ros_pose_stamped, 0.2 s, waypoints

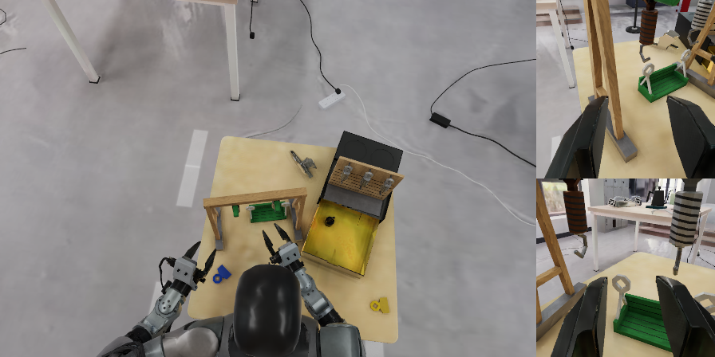R 277 12 134, 82 57 6, 57 -82 -1, 33. L 206 182 161, 91 -38 -18, -39 -92 1, 42. Camera 9 22 1073, 42 1 -91, 7 -100 2
right_pose: {position: {x: 0.2773, y: 0.0121, z: 0.1339}, orientation: {x: -0.657, y: -0.200, z: -0.692, w: 0.220}}
right_gripper: {position: 0.0325}
left_pose: {position: {x: 0.2057, y: 0.1817, z: 0.1615}, orientation: {x: 0.755, y: -0.150, z: 0.626, w: 0.129}}
left_gripper: {position: 0.0422}

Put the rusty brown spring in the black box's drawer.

right_pose: {position: {x: 0.2729, y: 0.0316, z: 0.1336}, orientation: {x: -0.657, y: -0.201, z: -0.690, w: 0.226}}
right_gripper: {position: 0.0317}
left_pose: {position: {x: 0.2056, y: 0.1819, z: 0.1614}, orientation: {x: 0.754, y: -0.150, z: 0.626, w: 0.129}}
left_gripper: {position: 0.0425}
